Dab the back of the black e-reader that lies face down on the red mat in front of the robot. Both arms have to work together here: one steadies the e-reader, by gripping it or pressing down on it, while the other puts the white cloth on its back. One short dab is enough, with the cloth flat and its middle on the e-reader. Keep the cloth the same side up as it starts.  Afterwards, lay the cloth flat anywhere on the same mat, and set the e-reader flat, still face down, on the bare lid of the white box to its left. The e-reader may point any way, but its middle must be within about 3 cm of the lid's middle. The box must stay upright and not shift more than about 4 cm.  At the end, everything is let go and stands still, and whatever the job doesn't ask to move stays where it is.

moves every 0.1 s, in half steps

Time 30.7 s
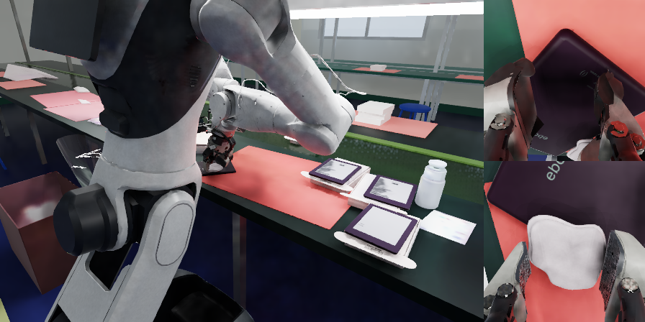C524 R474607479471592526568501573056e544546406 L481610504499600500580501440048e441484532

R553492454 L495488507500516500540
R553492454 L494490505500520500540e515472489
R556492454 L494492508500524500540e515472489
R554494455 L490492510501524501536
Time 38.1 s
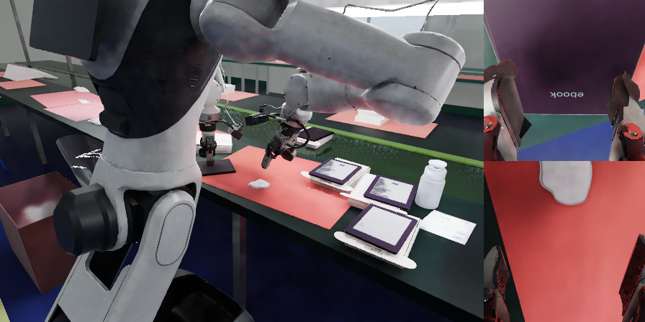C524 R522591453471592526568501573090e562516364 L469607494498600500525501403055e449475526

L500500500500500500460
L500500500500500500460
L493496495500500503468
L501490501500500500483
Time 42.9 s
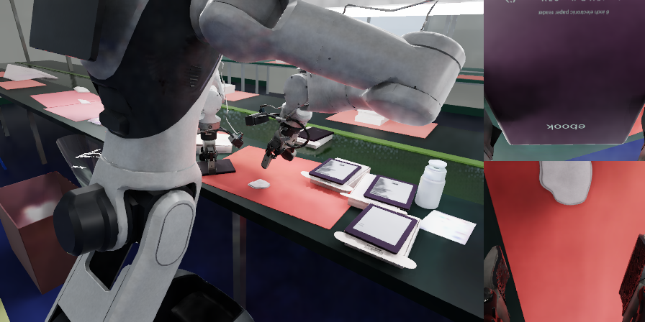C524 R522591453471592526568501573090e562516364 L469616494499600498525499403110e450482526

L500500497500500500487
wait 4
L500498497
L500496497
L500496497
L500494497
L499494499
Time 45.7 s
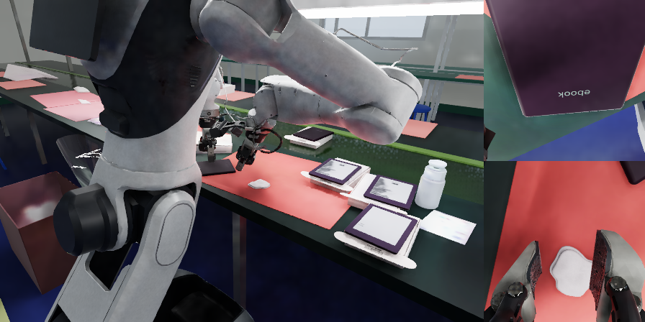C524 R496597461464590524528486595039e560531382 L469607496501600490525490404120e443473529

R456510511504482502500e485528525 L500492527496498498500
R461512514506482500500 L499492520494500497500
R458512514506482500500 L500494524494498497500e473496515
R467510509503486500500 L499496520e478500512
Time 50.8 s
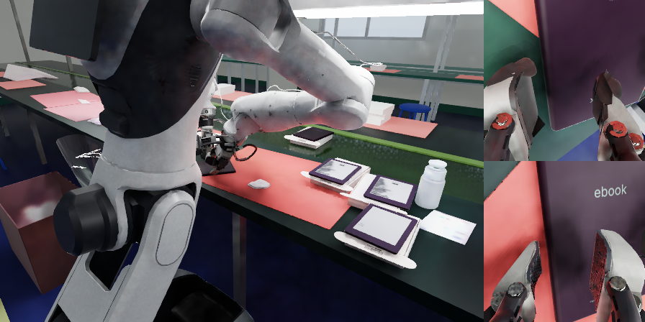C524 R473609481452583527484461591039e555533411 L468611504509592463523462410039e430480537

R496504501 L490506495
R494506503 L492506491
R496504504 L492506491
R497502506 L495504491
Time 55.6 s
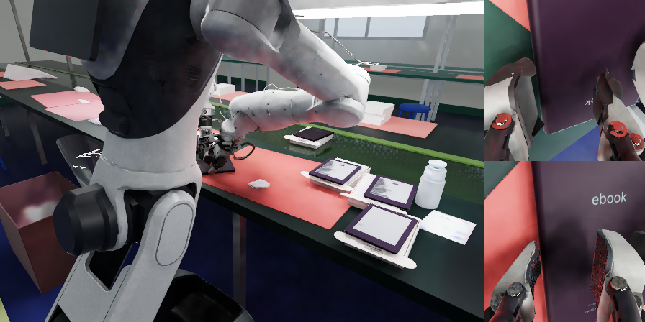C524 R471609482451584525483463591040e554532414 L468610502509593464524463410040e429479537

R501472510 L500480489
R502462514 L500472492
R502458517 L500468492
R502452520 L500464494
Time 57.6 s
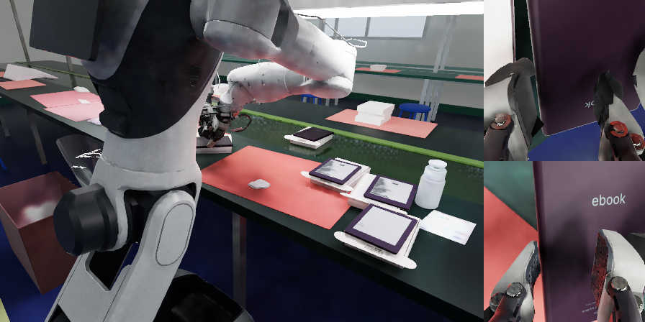C524 R469592502451584525483463591041e551521431 L466594521509593465524464410041e417469537

R503492524
R503494521 L500498497
R502492523 L499498499
R503492524 L500498500
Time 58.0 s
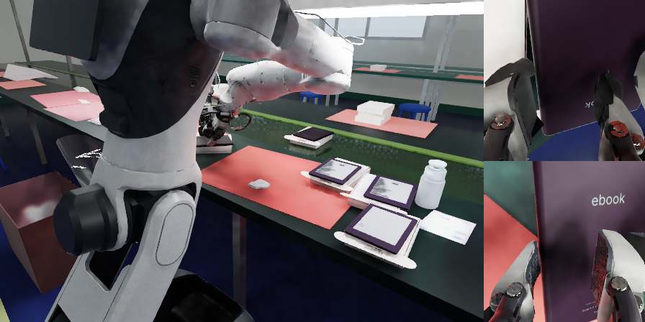C524 R469592504451584525483463591041e550519433 L466594523509593465524464410041e416469538

R503492524e495482515 L500498500
R503492524e495480518 L499498501
R503492521
R504494516 L498500491
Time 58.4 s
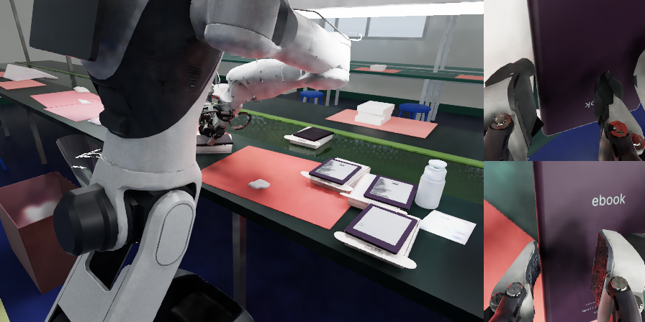C524 R469592506451584525483463591041e549517435 L466594525509593465524464410041e416469538

R502494511 L498500489
R502492511 L499500487
R502492511 L499500487
R502492511 L498500489
R502492511 L498500489
R502492511 L499500487
R502492511 L499500487
R502492511 L498500489
R502492511 L498500489
R502492511 L498500489
R504492513 L498500489
R502494526506506500500 L499500501
R500494538506508500500 L497502514494504500500
R498494545507508502500 L496502523496506501500
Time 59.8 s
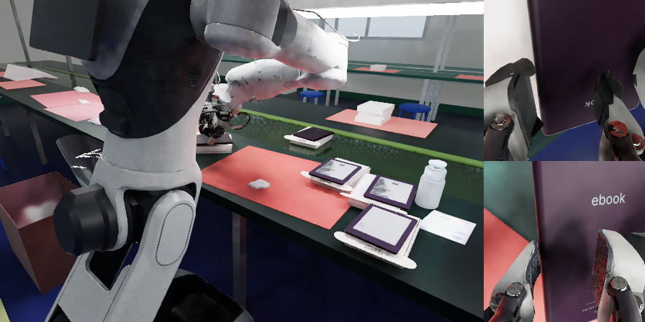C524 R468593508452584526484462591041e548517436 L466594528509593464523463410041e416470538

R497494547507506502500 L495504524497506500500
R498494548507506502500 L498502524497506500500
R497494547507508502500 L496502523497506500500
R498494545508508500500 L498504524497506500500
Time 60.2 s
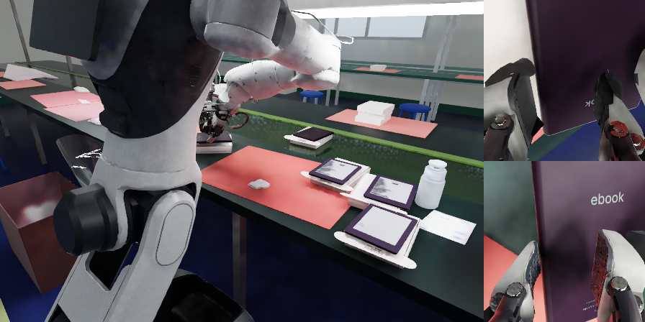C524 R467593516452582531488459591041e544518439 L465594535507593464520463409041e417472538

R498494545508506500500 L496504523497506500500
R498492545507506502500 L498504524497506500500
R500492547507508502500 L499502523497506500500
R500492547507508502500 L499504523497506500500
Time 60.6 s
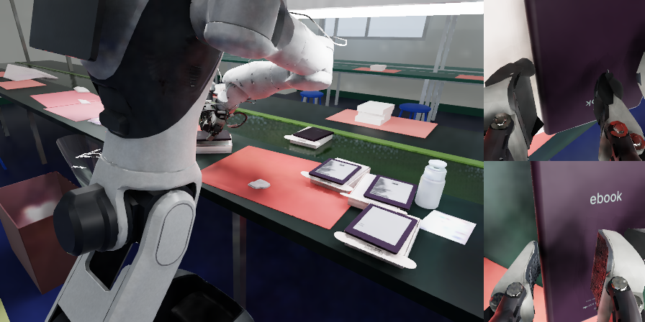C524 R466593523453581534490457590041e541519442 L464595542506593464517463408041e418474539

R498494545507508502500 L499504523497506500500e498524504
R498494545508508500500 L499504523497506500500e498524504
R498494545508506500500 L499504523496504498500
R498492545507506502500 L499504523496504498500
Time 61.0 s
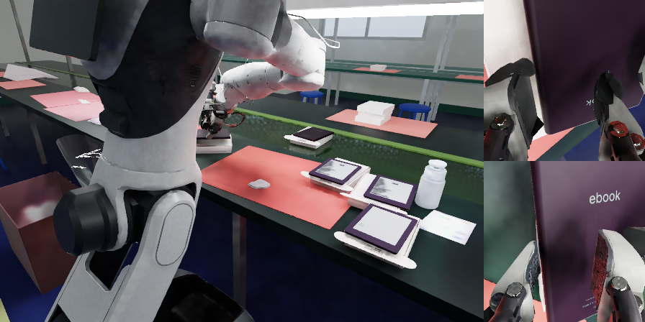C524 R465594529454580538493454589041e537519444 L464595549505593464514463408041e419478539

R500492544507508502500 L501504521497506500500
R502492531506506500500 L502504509
R502500526506504500500 L501508504
R500504527506504500500 L501512504
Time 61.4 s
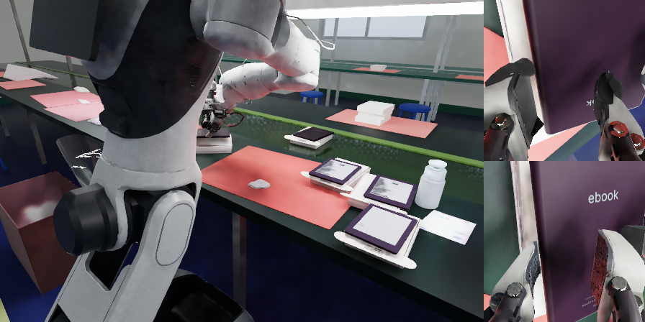C524 R465594534455579541495452588041e534520446 L463596554504593464512464408041e420481539

R502502523 L501512499
R504504516 L503512492
R504506513 L503514489494504500500e497522503
R504508510 L503514489494504500500e494524503
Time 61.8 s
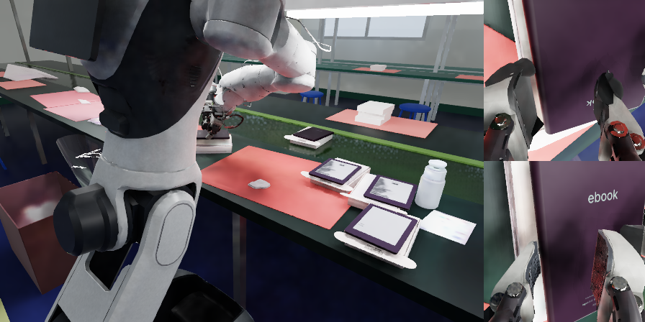C524 R464596535455579541496452588041e532521447 L463599555503593464512464408041e421484539

R504508510 L503514486
R504508510 L502514487
R504508510 L502514487
R504502510 L503510486
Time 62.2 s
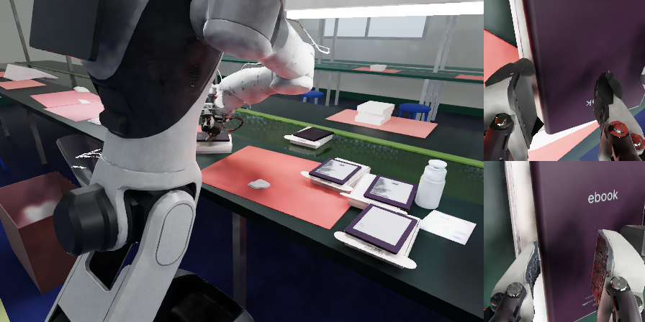C524 R464599535455579541496452587041e531522447 L463601555503593463512463408041e420486540

R505498509 L503506486
R505494512 L505502487
R505494512 L505502487
R504494510 L502502487
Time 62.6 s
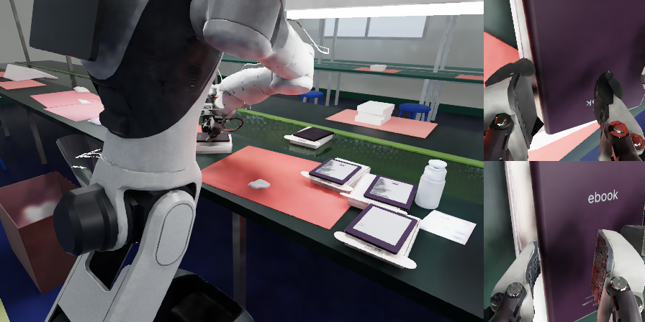C524 R464599535455579541496452588041e531522447 L463601555503593463512463408041e421487540

R504494510 L502502487
R504494510 L502502487
R504494510 L502502487
R504494510 L502502487
R504494510 L502500487
R504494510 L502500487
R504494510 L502502487
R504494510 L503502486
R504494510 L502500487
R505498506 L502504490
R506502503 L502506493
R504506499 L502508496
R506508495 L501506501
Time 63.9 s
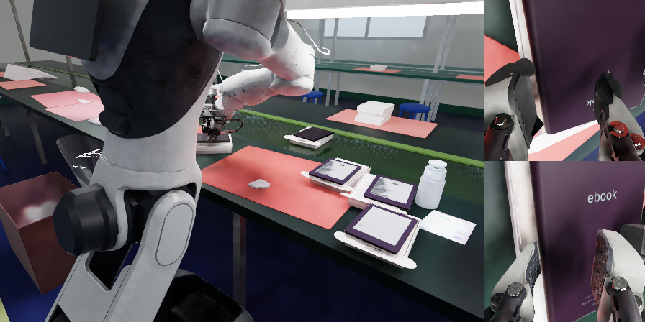C524 R465600535455579543496451587040e532522446 L463602555503593462511462408041e421488539

R505504487 L500502508
R505500482 L498500515
R504484466 L495488521e486506502
R506468456 L495476521e479496503
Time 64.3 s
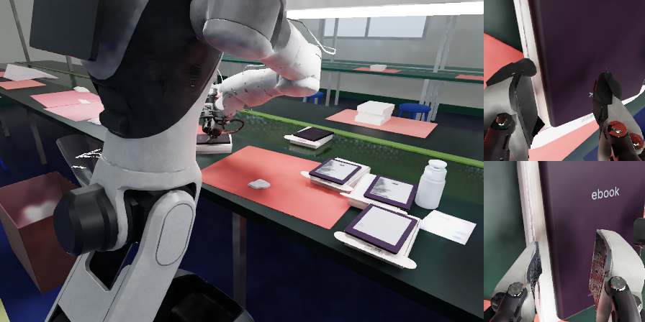C524 R466598531456579544497450587039e536523443 L463601556503592461510461409039e421489539

R511470441493506501500 L496468520504496499500
R514482430486510502500 L494464517508494500500
R509492442487508501500 L494470514507496502500
R511496447487508501500 L491470511507496502500
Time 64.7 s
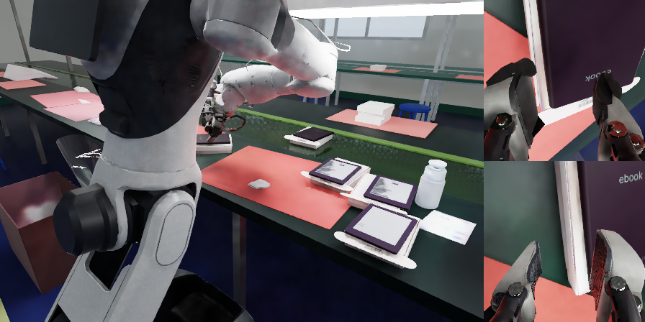C524 R468594520459582541503457590039e543522438 L463595558504593464512464408039e417485540

R512498442487510501500e525516466 L487472509510494502500
R515498445487508501500e524518464 L488470508510494502500
R506500456490506504500 L490478507507494502500e472484502
R504500466491504502500 L491482508507496502500e476490500
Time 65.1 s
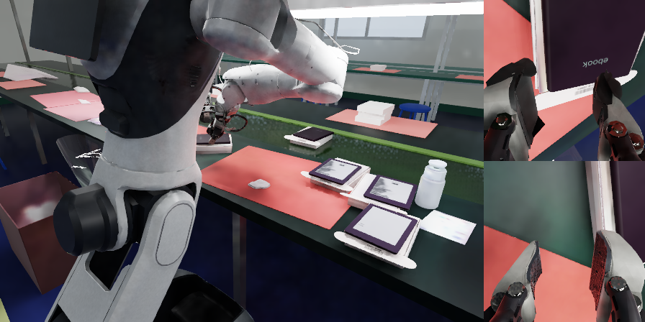C524 R470594512461584538508462592039e547524433 L462591559504595469516469406039e413480540

R505502468491504502500 L495484507504496502500
R504500472493504501500 L497484506
R505502476496504501500 L495488507504496502500
R501502480496502501500 L494490508
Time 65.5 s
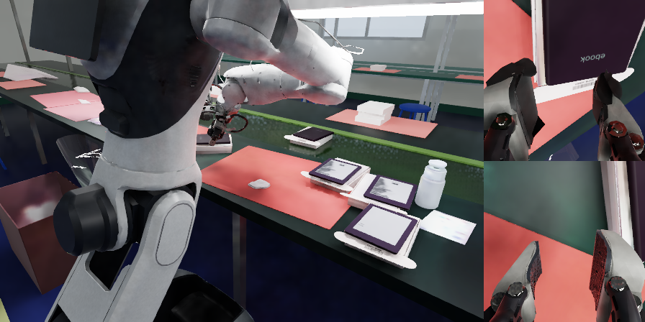C524 R472593507461585535512466593039e549524430 L462588559504596471518471406039e410478540

R504502480 L493492507
R502502482496502501500 L491492508504498502500
R502502482 L491492508
R501502483496502501500 L493492507503498500500
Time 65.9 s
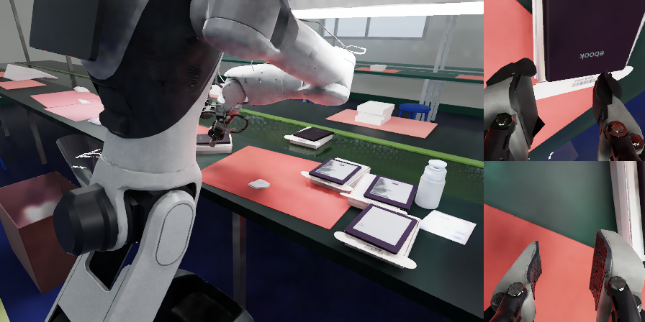C524 R472593505462586534513468594039e550524429 L461586559505596472519472406039e409477540

R502502487 L493496507
R502502493 L493500507
R500502494 L493500507
R497502494 L493500507
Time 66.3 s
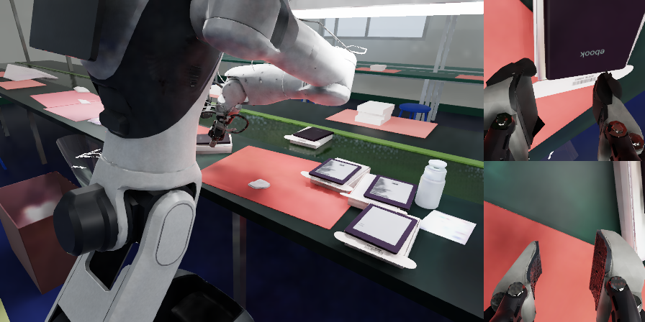C524 R472593504462586534514469594039e550524429 L461586559505596472519472406039e408476540

R497502494 L497500506
R499502496
hold
hold
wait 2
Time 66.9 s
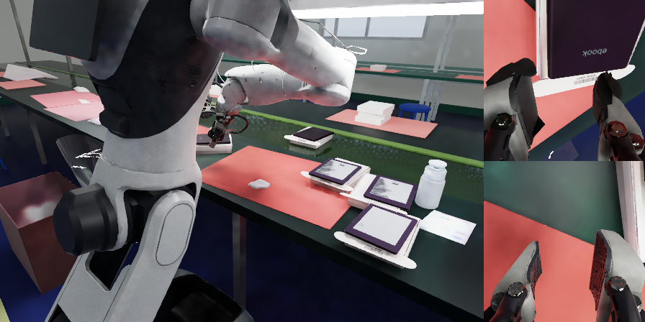C524 R472594503461586534514469594039e550525429 L461586560505596473519472406039e408476540

R501500499500500500540 L500500500501500501540
R501500499500500500540 L500500500501500501540
R500500500500500500540 L500500497500500500540
R500500500500500500521 L500500497500500500540
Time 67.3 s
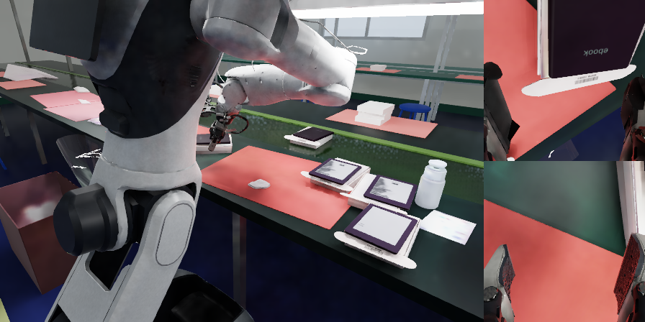C524 R472594503461586534514469594085e550525428 L460586560504596473520473406089e408476540

R500500500500500500509 L500500500500500500538
L500500500500500500524
L500500500500500500509
hold
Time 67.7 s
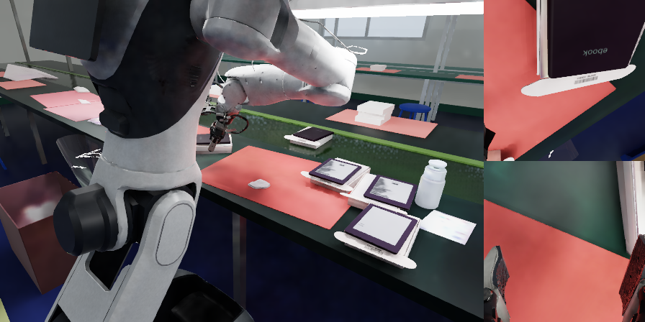C524 R472594503461586534514469594090e550525428 L460586560504596473520473406120e408476540

hold
hold
hold
hold
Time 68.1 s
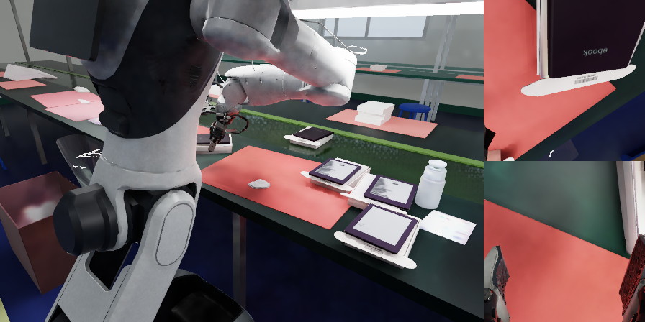C524 R472594503461586534514469594090e550525428 L460586560504596473520473406120e408476540

hold
hold
hold
hold
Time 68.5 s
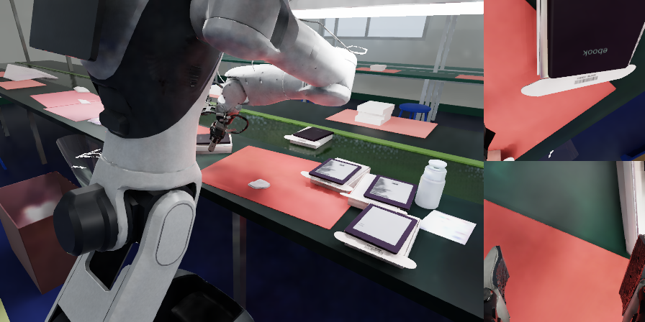C524 R472594503461586534514469594090e550525428 L460586560504596473520473406120e408476540

hold
hold
hold
hold
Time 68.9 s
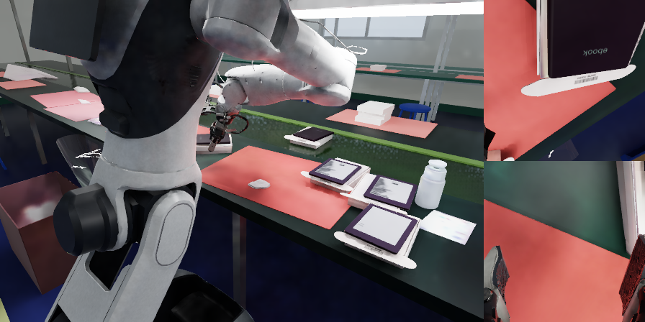C524 R472594503461586534514469594090e550525428 L460586560504596473520473406120e408476540

done
